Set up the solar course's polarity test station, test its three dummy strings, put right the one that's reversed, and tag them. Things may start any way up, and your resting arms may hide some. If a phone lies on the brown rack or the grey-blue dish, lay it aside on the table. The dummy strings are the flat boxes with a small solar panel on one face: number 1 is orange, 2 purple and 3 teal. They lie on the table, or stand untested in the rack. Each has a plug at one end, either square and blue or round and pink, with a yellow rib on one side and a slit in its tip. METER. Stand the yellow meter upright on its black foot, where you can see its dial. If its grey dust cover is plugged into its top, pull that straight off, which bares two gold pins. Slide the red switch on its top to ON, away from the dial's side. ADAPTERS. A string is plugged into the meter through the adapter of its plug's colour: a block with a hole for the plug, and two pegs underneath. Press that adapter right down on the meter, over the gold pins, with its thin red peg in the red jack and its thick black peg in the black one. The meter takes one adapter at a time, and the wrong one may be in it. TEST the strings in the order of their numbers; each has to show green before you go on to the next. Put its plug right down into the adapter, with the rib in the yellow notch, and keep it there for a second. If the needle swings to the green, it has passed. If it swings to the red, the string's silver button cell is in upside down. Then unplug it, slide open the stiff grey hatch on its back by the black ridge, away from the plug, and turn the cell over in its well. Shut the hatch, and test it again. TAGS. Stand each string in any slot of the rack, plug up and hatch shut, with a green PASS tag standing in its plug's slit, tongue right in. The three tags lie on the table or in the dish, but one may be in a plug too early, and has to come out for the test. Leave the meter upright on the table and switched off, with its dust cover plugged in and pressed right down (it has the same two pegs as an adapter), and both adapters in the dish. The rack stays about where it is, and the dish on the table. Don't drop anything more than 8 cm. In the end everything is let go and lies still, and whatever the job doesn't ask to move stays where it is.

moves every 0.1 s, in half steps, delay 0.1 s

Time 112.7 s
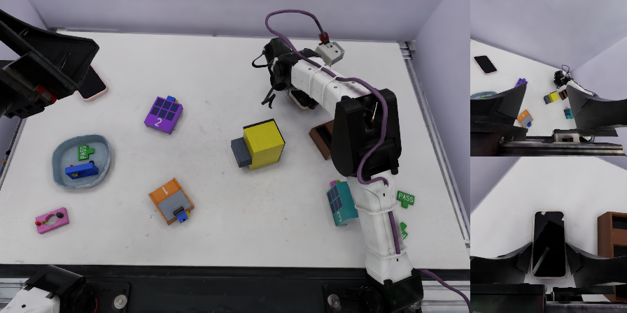C563 R562671394574551544551499414075 L449573327522516596584447489095

R501502498496500499521 L587530507533562532500
R501502498496500499521 L610552509540576541500
R499502497496500499520 L625580515543584546500
R498494499 L633592516544588547500
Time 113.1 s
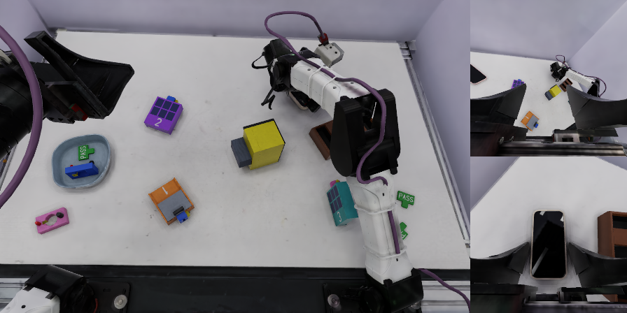C563 R563672394575550544551499414094 L460582328544515589585460465095

R497496497 L637600521543588546500
R498496495 L639606522541586543500
R494486487493500502500 L637608521539580538500
R488476481493500502500 L633608522539574534500
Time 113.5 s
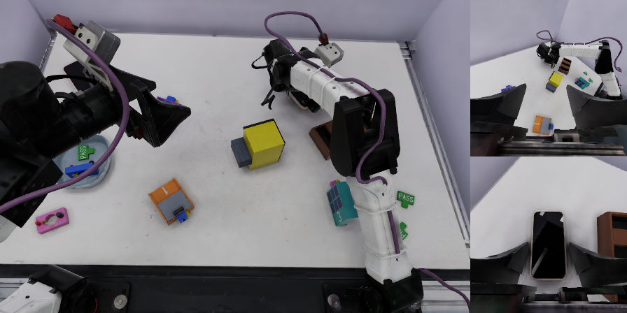C563 R563672394575549543551498414095 L480605333572522566569482430095

R480460480 L630602523537564527500
R473448481 L628598529535554522500
R467442492505498504500 L625596532527540512500
R463444497507498505500 L623586536523530507500
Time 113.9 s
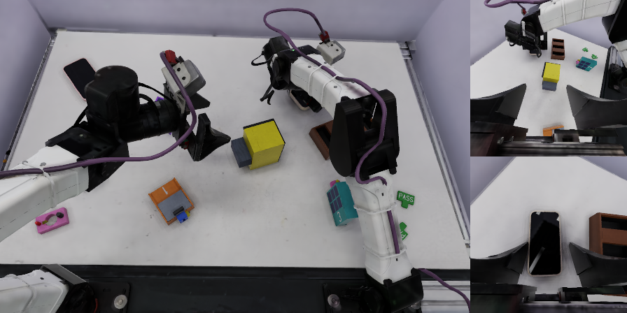C563 R563669391576551540550494414095 L499630336584533542546495412095

R472456500507498505500 L608562536522518498500
R482460502509500505500 L596546534519510494500
R491474501507500505500 L570528529515504493500
R494478500505500504500 L553516524513502494500
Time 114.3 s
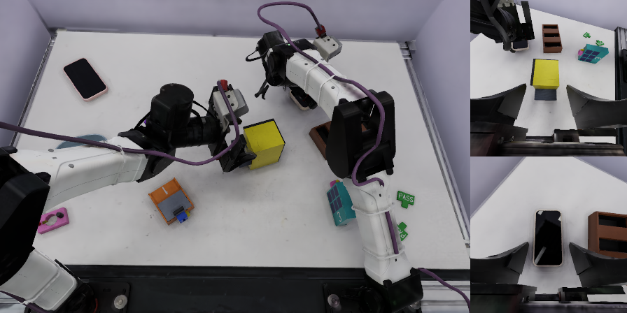C563 R559666391575551542551495414095 L514649337587538532536497407095

R494478500 L533492521511500493500
R494478500 L521478518511500493500
R494478500 L515470516511500493500
R494480500 L514470514511500493500
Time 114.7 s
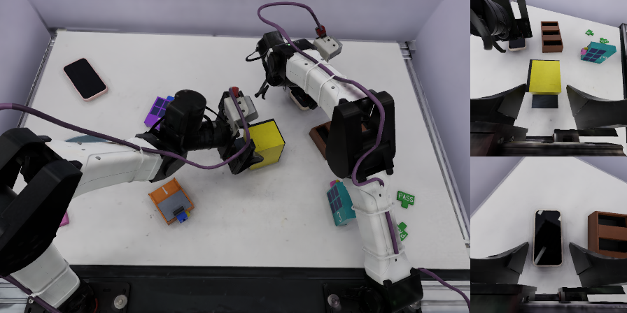C563 R559666391575551542551496414095 L518653338587537532535498406095

R494480500 L513474511508500495500
R494480500 L511476511508500495500
R496482500 L512480509508500496500
R497488501 L509486505
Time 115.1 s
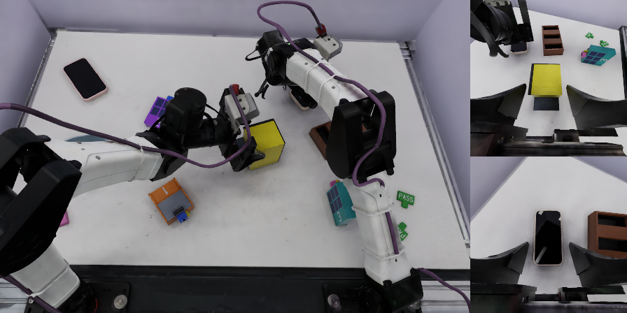C563 R559664391575551542551497414095 L519651340588535533535500406095

R498496499 L504494501
R501506498
R501510498
R501510498
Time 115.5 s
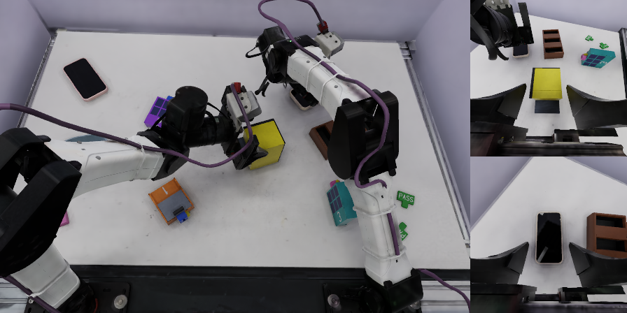C563 R558662391575550543551498414095 L520649340588533534535502406095

R500506500
R499504502
R499504502
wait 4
L509508505501500498500
L519512511503498497500
L529522515
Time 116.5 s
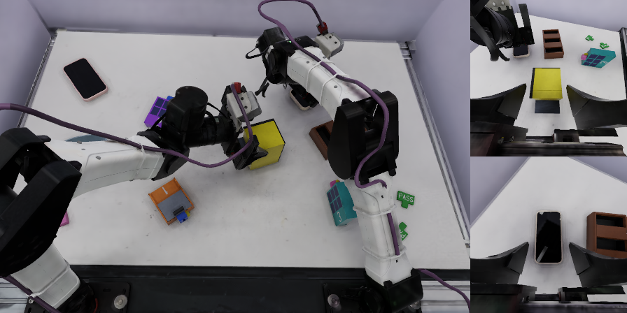C563 R558663391575551543551498414095 L520650340588533534535502406095

L537528514
L534526511503502497500
L529520509501502498500
L519506507
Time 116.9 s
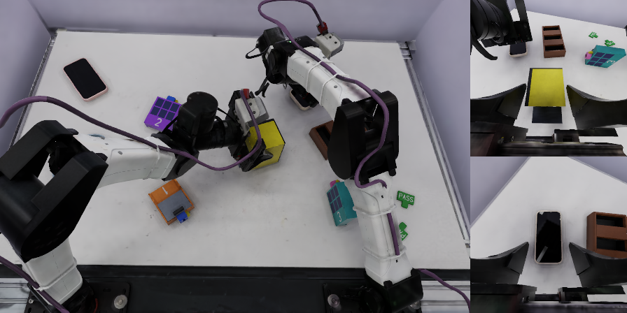C563 R558663391575551543551498414095 L524656342588534534535503406095

L513498505
L510492502
R501506498 L508494501
R501506498 L508494501501500496460
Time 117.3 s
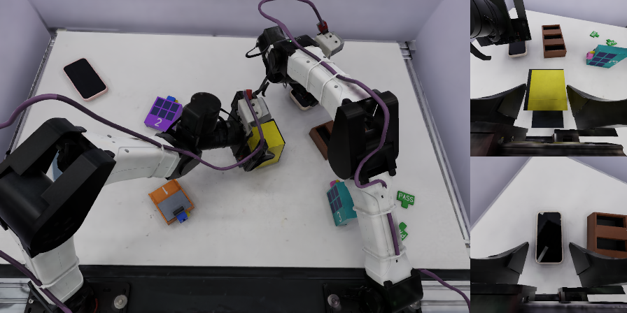C563 R558662391574551543551499414095 L525657342588534534535503406095

R501506498 L507494503501500496460
R501506498 L506496500501500496460
R501506498 L503496503501500498460
R501506498 L503496503501500498460
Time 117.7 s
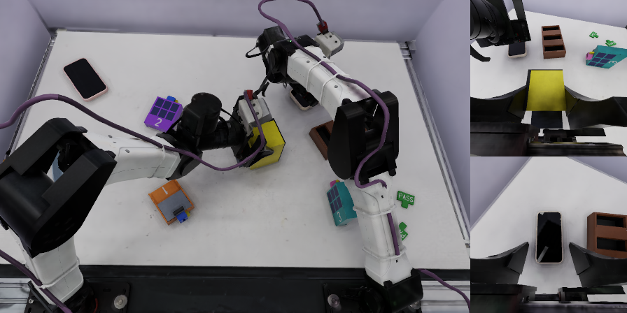C563 R558662391574551543551499414095 L525656342588534534535503406072

R501506498 L503496503501500498460
R501506498 L504496501
R501506498
R501506498
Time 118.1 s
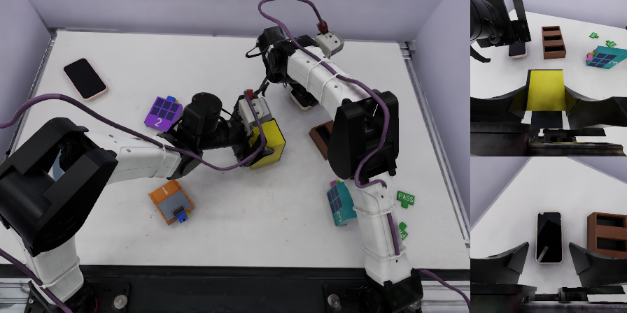C563 R558662391574551543551499414095 L526656342588533534535503406072

R501506498
R501504498
R501504498
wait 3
L496494494496500505490
L492490488490500509490
L482474485468492511490
L472458479448484513490
L455448477419468512490
L442440478400454512490
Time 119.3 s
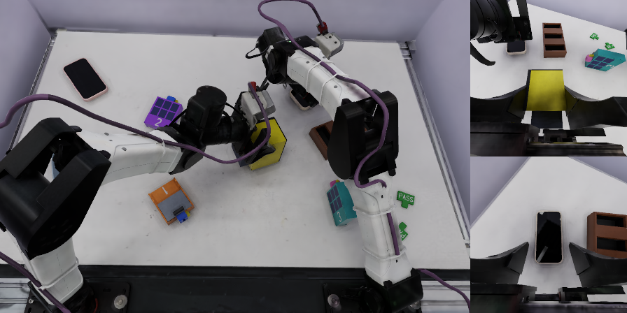C563 R558663391575551543551498414095 L525655342585541532539493408072

L437438485395444508490
L431438496395436506490
L427446500397430506490
L429454497397426506490
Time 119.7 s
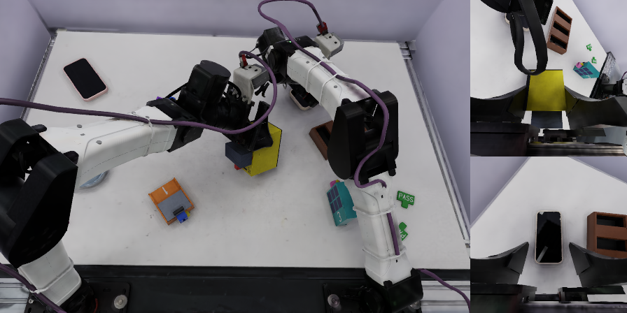C563 R558663391575551543551498414095 L520650341575560528560457433072

L432462494399424507490
L433476490399422507490
L432496487398418511490
L430514487397414513490
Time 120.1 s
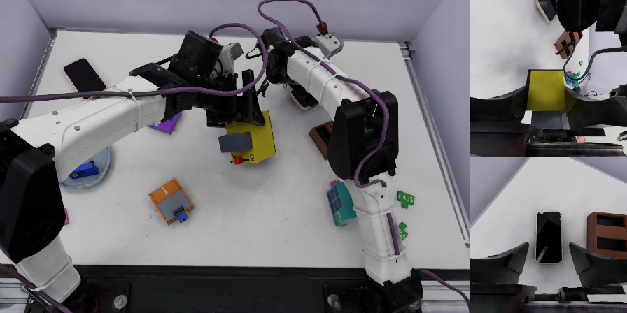C563 R558663391575551543551498414095 L513643344564573525577439480072

L428526486397412517490
L429524484399408518490
L431522485405406520490
L431522485409404519490
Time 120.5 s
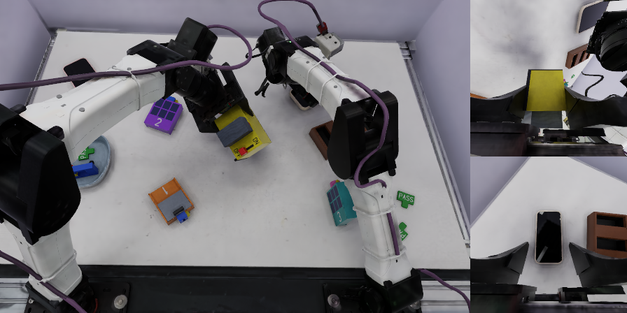C563 R558663391575551543551498414095 L506647346550585515577448536072

L431528485413402521490
L431534485414402523490
L437546491426410521490
L443552493435420520490
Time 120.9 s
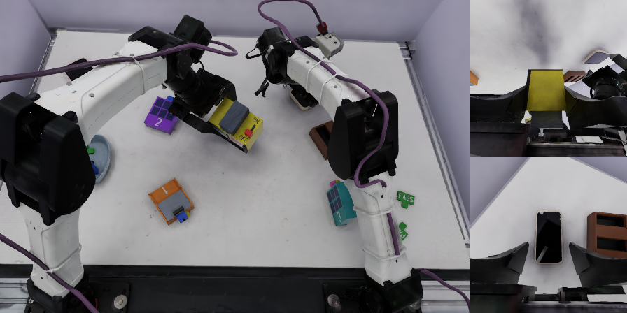C563 R558663391575551543551498414095 L499652350538592504554474580072

L453560489449442515490
L465562485462460511490
L473550475472478507490
L476540467477488504490
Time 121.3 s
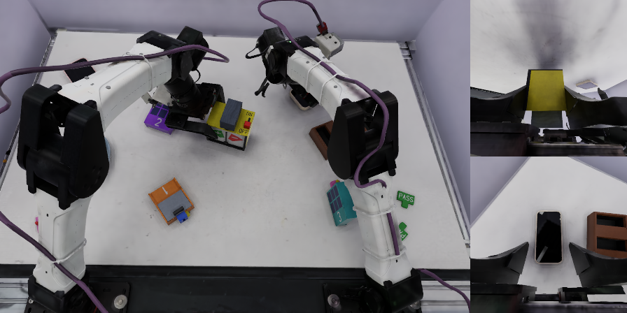C563 R558663391575551543551498414095 L495663353531595496531494595072

L477526464480494503490
L477516464480496501490
L478508466482496502490
L478506466483498500490
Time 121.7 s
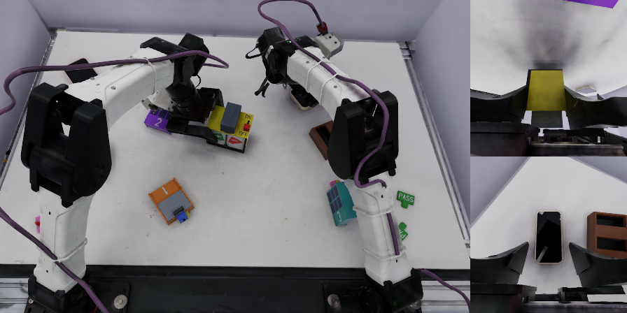C563 R558663391575551543551498414095 L494666353530595495529496596072

L478504466482498502490
L479504464482498502490
L480502467483498500490
L485498471485498499490
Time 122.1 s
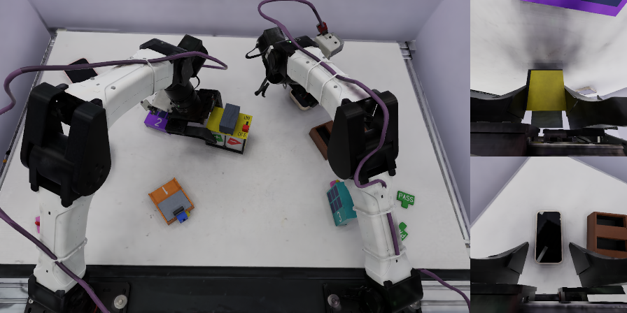C563 R558663391575551543551498414095 L493668352530595494528497596072

L494492476490500498490
L501486485494502498490
L507484492
L507484498
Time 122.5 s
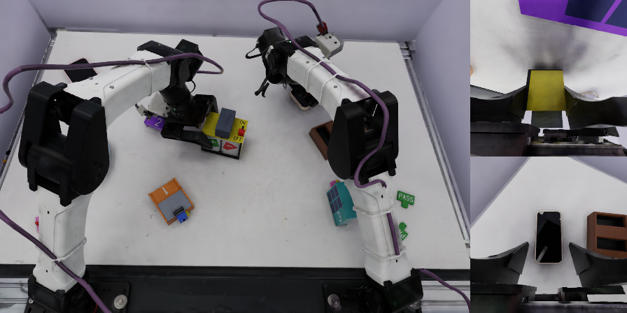C563 R558663391575551543551498414095 L491669349529595488527504596072

L507486503
L507486505
L506486507505500498490
L504486506505500498490
L504486508505500498490
L504488508
L504488508
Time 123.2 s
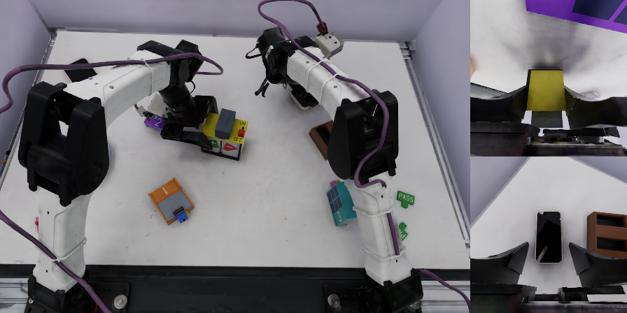C563 R558663391575551543551498414095 L491669348529595487527505596072

L502492507
L502496505
hold
hold
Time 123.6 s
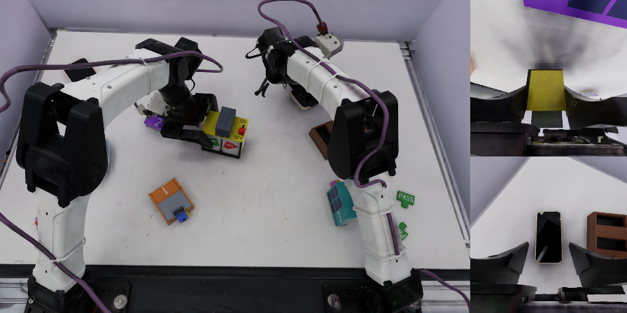C563 R558663391575551543551498414095 L491667349530595488527503596072

hold
L500514504501500498490
L504526508501500496490
L501532503
L500540496496500499490
L496540488493500502490
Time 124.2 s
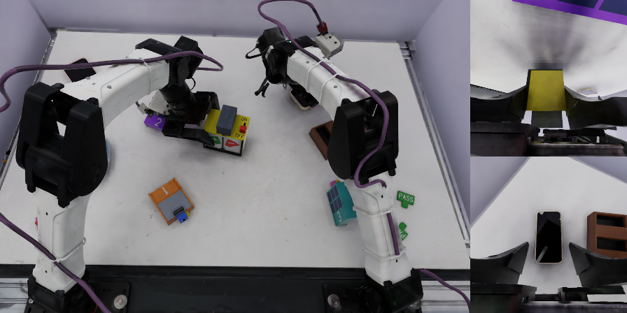C563 R558663391575551543551498414095 L492667350532594491527500596072

L494534487493500502490
L493532489493500502490
L493532489493500502490
L494532487492500504490
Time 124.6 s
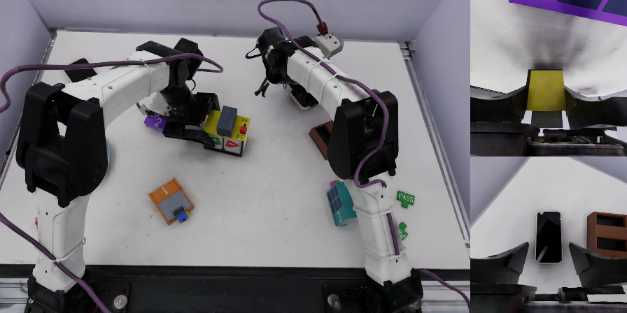C563 R558663391575551543551498414095 L492668350532594491527500596072

L493532489492500504490
L493530489494500504490
L495524492
L496520494
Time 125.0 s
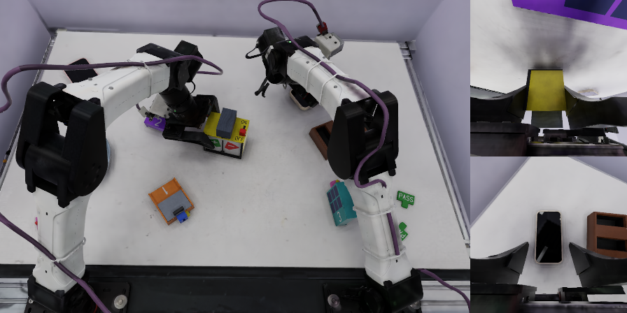C563 R558663391575551543551498414095 L492669349532594490527502596072

L496514499
L497512501
L498512499
L498510499
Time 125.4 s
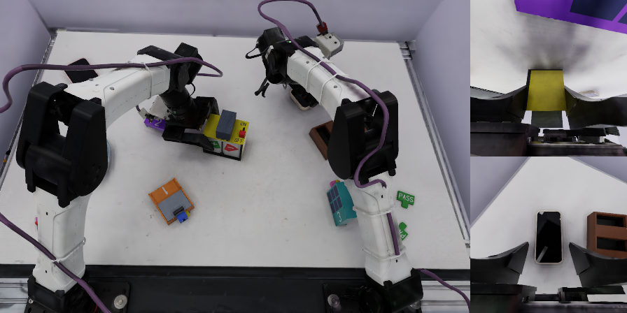C563 R558663391575551543551498414095 L492670349532594489527502596072

L498506499
L496506499
L496506499
L496506499
L496506499
L496506499
L496506499
L496506499
L496506499
L496506499
L496504500
L496502500
L497502501499500502524
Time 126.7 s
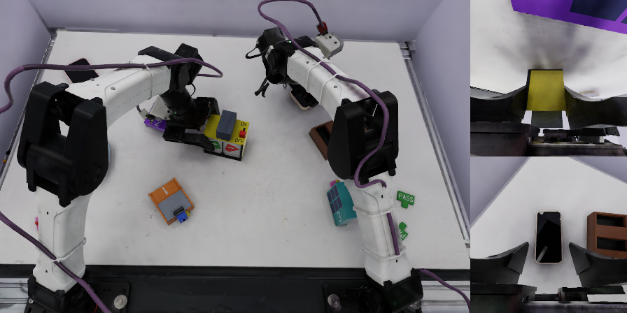C563 R558663391575551543551498414095 L492671349532594489527502596072

L497502501499500502524
L497502501499500502523
L497496503
L499490504
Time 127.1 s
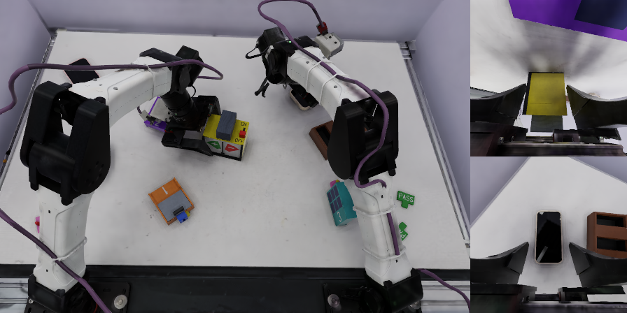C563 R558663391575551543551498414095 L492672348532594487527504596094

L499488504
L499490504
L497490501
L497492501
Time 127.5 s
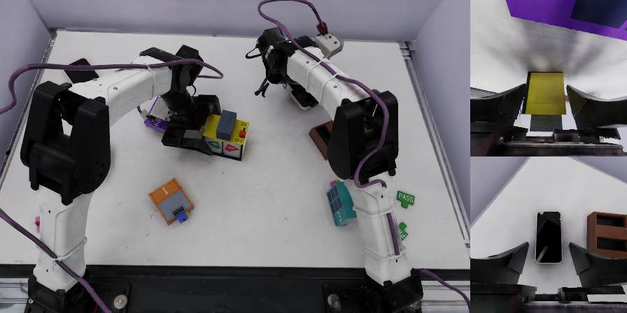C563 R558663391575551543551498414095 L492672349532594488527503596094

L497494497
L496494494497500501500
L491476490
L488460487495500502500
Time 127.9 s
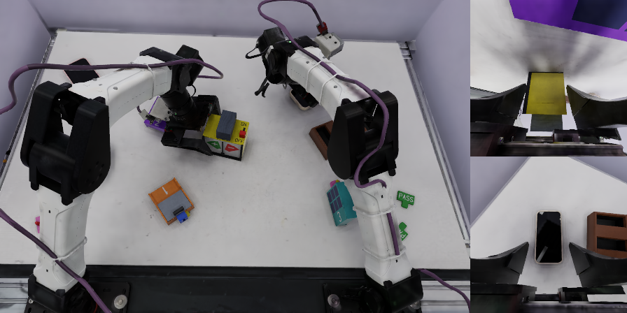C563 R558663391575551543551498414095 L492672348531594487527504596094

L485434488495500502500
L485412490496500500500
L488394487495500496500
L489384479493500491500
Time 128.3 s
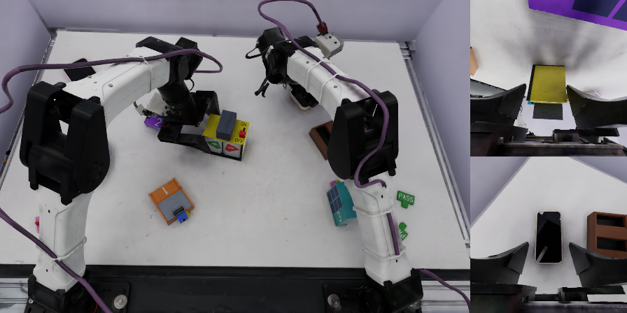C563 R558663391575551543551498414095 L490666348530594485527507596094

L500364478492500482493
L511346481490500471493
L527352491493500461484
L537370497494500453489
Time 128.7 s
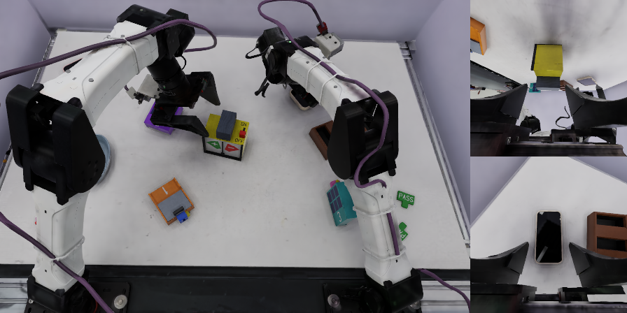C563 R558663391575551543551498414095 L491647349537592485528504596087

L541456498495500462492
L545526504498500471500
L534562494493500485500
L528556487495500490500
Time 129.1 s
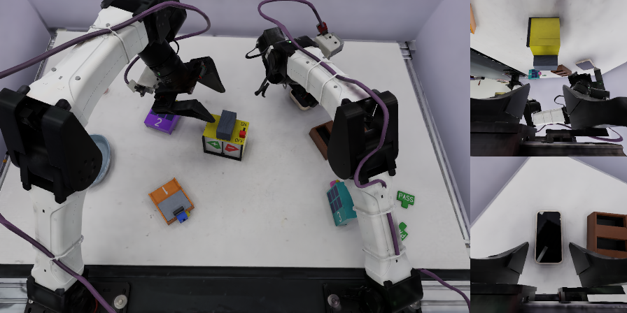C563 R558663391575551543551498414095 L494640349549586483528503596078

L524516494502500490500
L523498496504500491500
L522482498504500491500
L520480497504498491500
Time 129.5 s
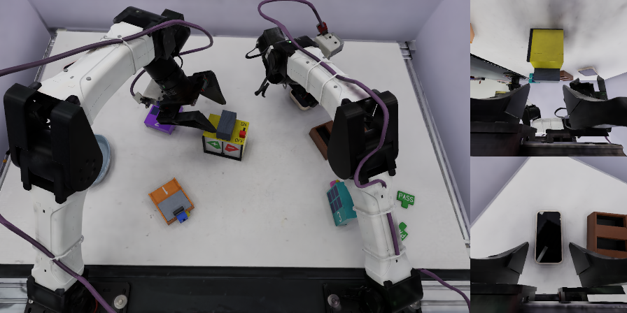C563 R558663391575551543551498414095 L495647348549585481528505596078

L518480496502498490500
L518480496502498490500
L515482495501500492500
L511486493
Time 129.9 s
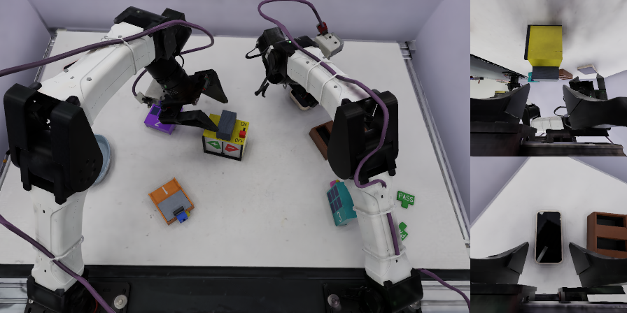C563 R558663391575551543551498414095 L496646349551584482528504596078

L504492495
hold
L498504499
L497504501
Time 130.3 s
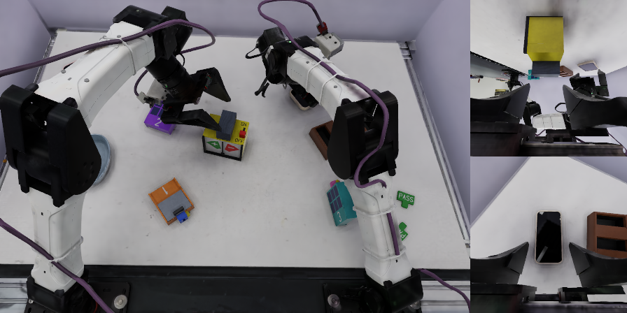C563 R558663391575551543551498414095 L497644348553583482528503596078

L497504501
L497504501
L497504501
L497504501
L497504501
L497504501
hold
L507516505504498500500
L514526509508498496500
L514536507508498496500
L515528506508498496500
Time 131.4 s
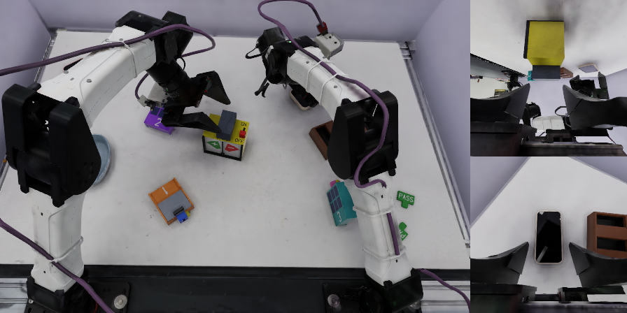C563 R558663391575551543551498414095 L497648348552583482527504596078

L518520504508500496500
L518518504508500496500
L515514501505500498500
L512516496
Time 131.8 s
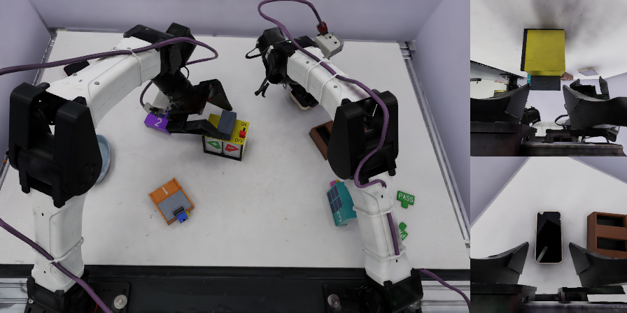C563 R558663391575551543551498414095 L499654348553583483527503596078

L510508497
L507502498
L506492502
L506490502
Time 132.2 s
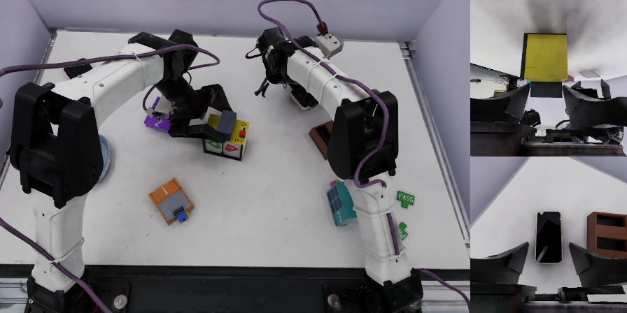C563 R558663391575551543551498414095 L500656347553583483527503596078

L504490501
L504490500
L503492499
L503492499
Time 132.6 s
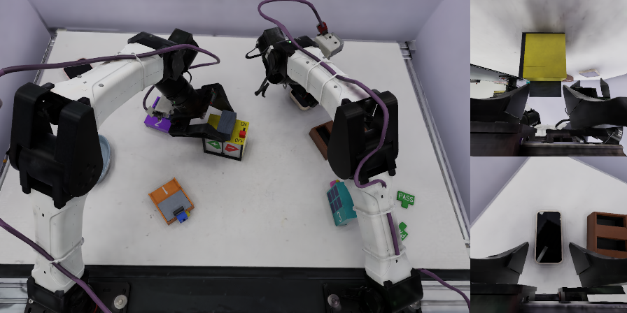C563 R558663391575551543551498414095 L500656347553583483527502596078

L502496501500500500460
L499500502499500502460
L499502502499500502460
L500502500499500502460
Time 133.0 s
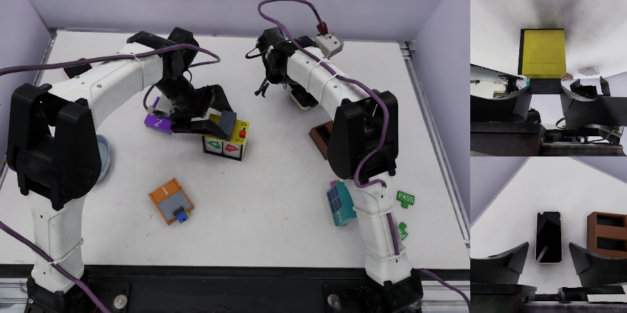C563 R558663391575551543551498414095 L500655347554583485527501596061

L499502502499500502460
L499502502499500502460
hold
hold
hold
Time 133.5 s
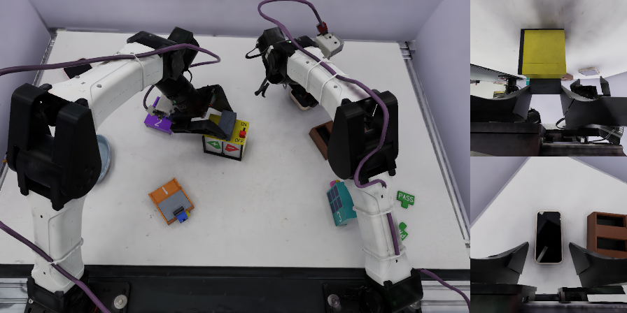C563 R558663391575551543551498414095 L500655347553583485527501596061

hold
hold
L499504502
L499506502
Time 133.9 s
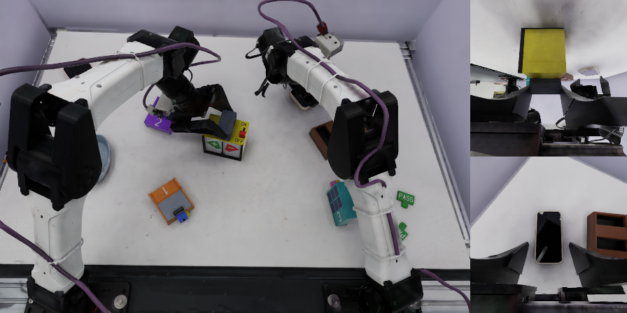C563 R558663391575551543551498414095 L500654347553583485527501596062

L499506502
L499506502
L502506501
L502506501
L502506501
L500504500
L500504500
L501504498
L501504498
L501504498
L499498497
L498492495
L498486495497500501490
L498480495
L498468495
L496458492497500501490
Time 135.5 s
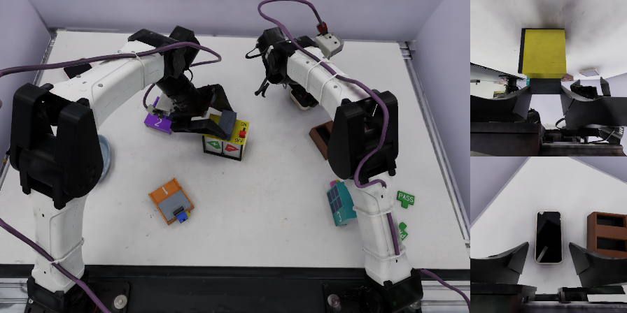C563 R558663391575551543551498414095 L500654347552584484527502596062

L498448493
L498444493
L498448495500500500490
L499454497503500499490
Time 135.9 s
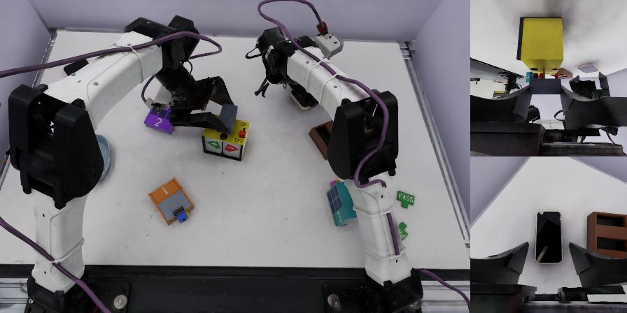C563 R558663391575551543551498414095 L501648348553584484527501596062

L498468495
L498478495
L496484492
L498484495
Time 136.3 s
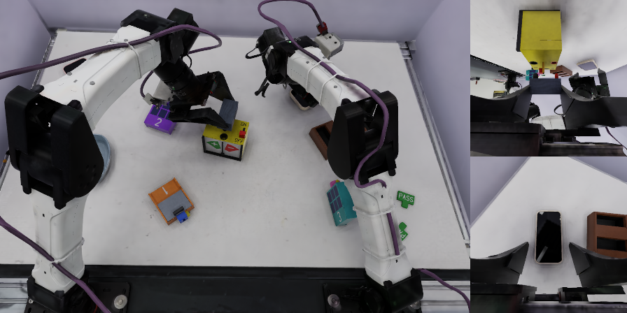C563 R558663391575551543551498414095 L501645348553584485527500596062

L498484495
L498484495
L500484496
L499484497
